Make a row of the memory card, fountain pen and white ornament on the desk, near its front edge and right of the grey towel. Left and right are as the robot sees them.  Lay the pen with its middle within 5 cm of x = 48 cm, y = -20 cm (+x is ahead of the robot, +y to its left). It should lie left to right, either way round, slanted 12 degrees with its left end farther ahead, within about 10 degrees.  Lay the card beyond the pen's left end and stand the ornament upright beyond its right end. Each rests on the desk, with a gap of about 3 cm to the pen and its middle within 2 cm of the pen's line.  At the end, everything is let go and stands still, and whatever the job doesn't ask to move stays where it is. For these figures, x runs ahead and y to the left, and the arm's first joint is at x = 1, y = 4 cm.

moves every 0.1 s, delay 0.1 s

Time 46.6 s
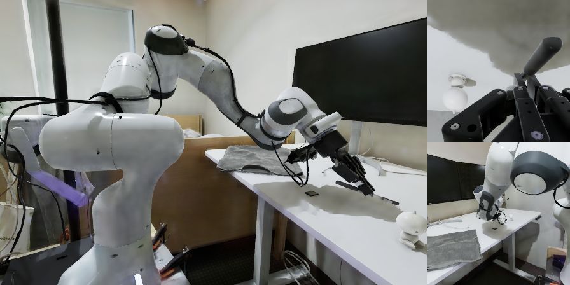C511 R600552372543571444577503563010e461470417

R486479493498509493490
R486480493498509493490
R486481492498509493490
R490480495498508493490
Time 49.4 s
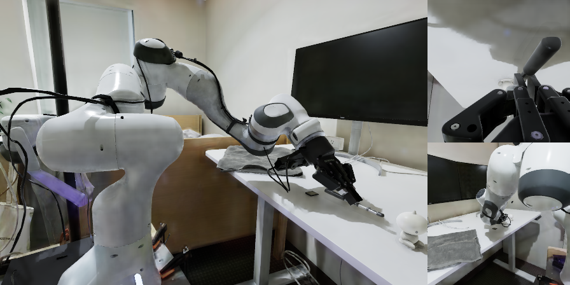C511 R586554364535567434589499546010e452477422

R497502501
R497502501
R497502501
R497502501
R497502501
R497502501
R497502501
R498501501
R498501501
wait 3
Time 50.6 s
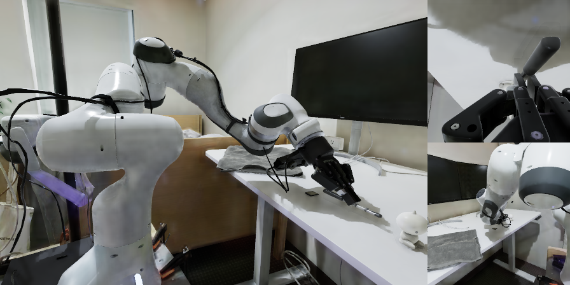C511 R586555364534567434589499546010e452476422

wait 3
R501503499
R501507499
R501510499499499500490
R501511500
R503512500
R504512500
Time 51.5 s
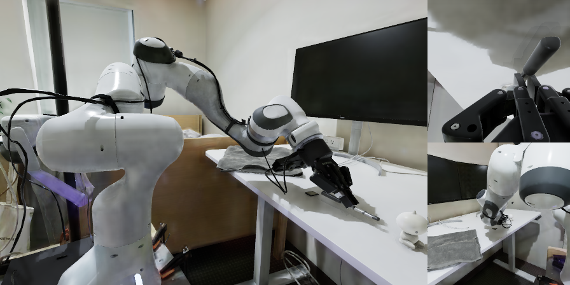C511 R584557364533567434589501546010e451476422

R505513499
R506511499
R507508498500499497490
R508506498501500497490
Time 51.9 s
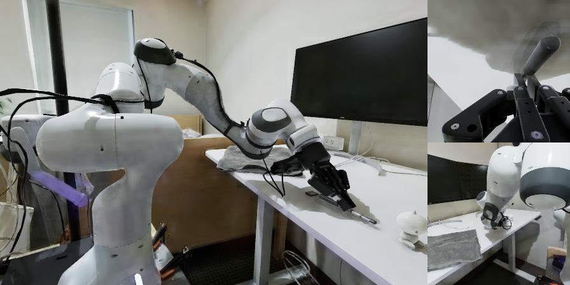C511 R584559364533567434588502547010e451477422

R508505498501500497490
R507504498501500497490
R507504498
R506504498
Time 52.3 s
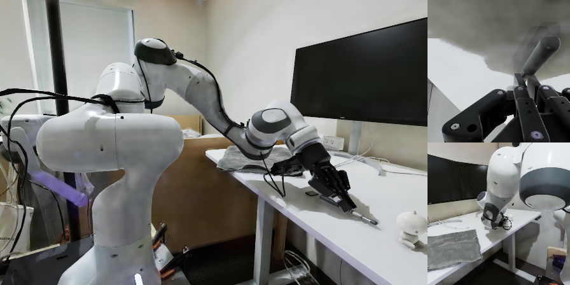C511 R584559364534567435588501547010e452477422

R504503498
R503501499
hold
hold
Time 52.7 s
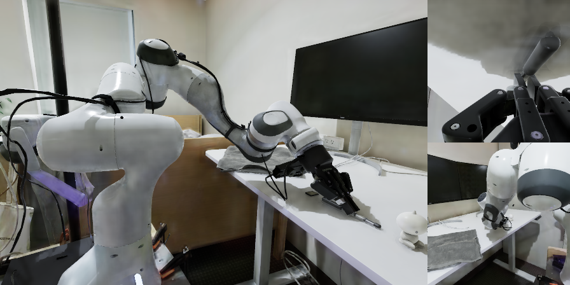C511 R586560363535567435588500547010e453477422

hold
hold
hold
R500499501499500500518
R500500501499500500518
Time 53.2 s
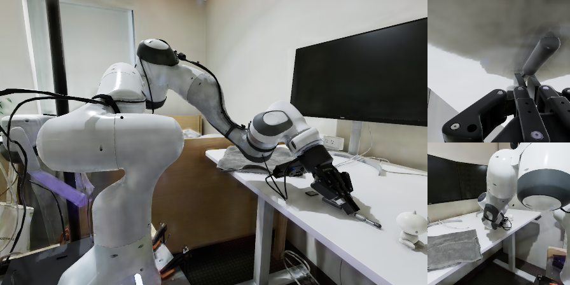C511 R586560364535567435588499547010e453477422

R499500500499500500518
R499500499499500500509
R499476499499500500540
R499452499499500500540
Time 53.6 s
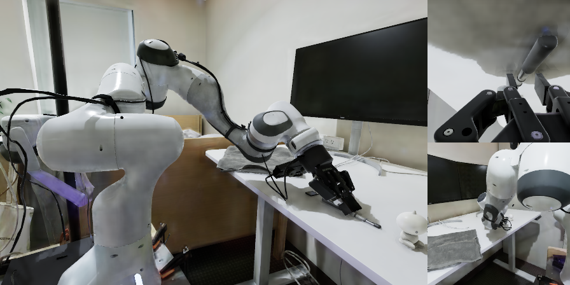C511 R586560364536567435588499547029e453477422

R498430500500500500540
R496419501500500502540
R494441501500499503538
R494467501500499504528
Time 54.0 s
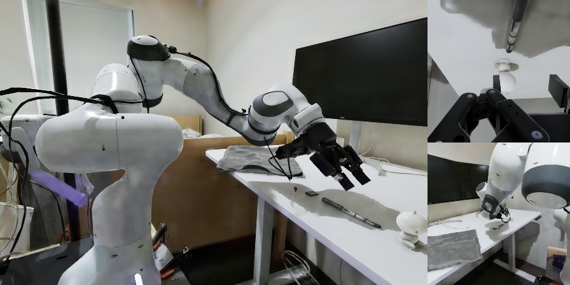C511 R587542364537566435589496546064e448475421

R494489499499499505519
R494499498499499505509
R495499498499499505500
R495499498499499504500
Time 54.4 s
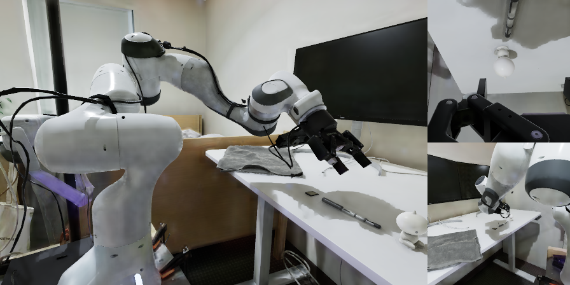C511 R587537364537566435589496546087e446474420

R496499499500499503500
R498499500
R498499501
R499500502
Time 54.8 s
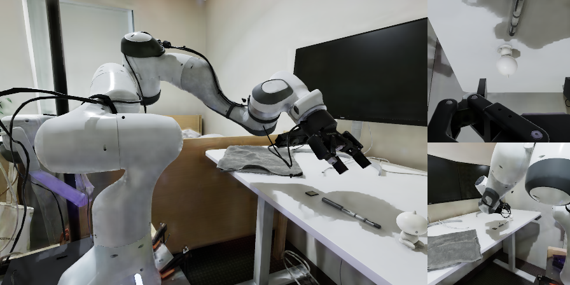C511 R586536363536566434588499547087e446473419

R499501502
hold
hold
hold
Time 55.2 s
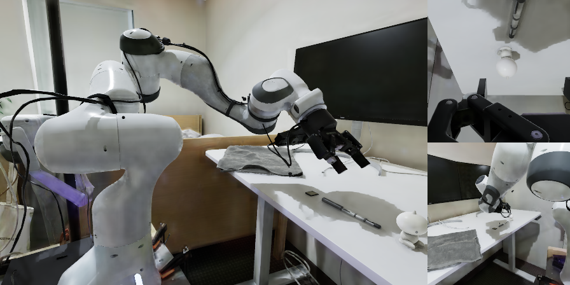C511 R586537364535567435588499547087e446472418

hold
hold
hold
hold
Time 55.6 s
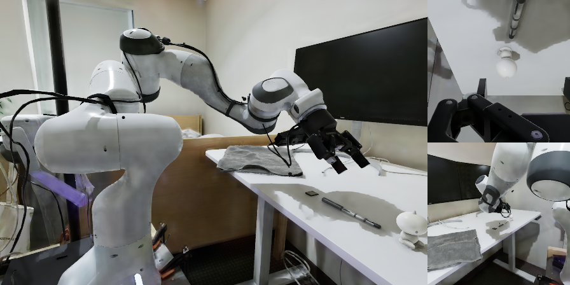C511 R586537364535567435588499547087e446472418

hold
hold
hold
hold
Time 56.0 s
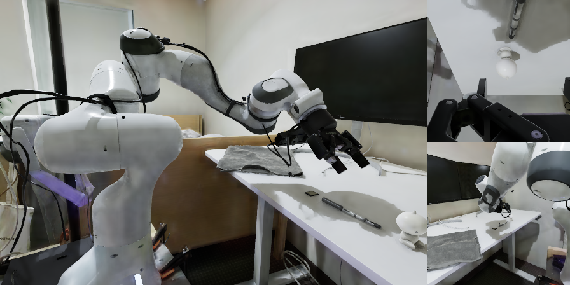C511 R586537364535567435588499547087e446472418

hold
hold
hold
hold
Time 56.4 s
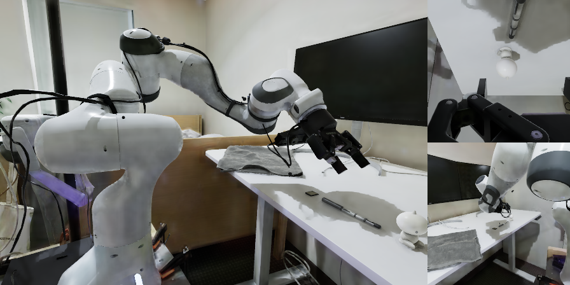C511 R586537364535567435588499547087e446472418

done
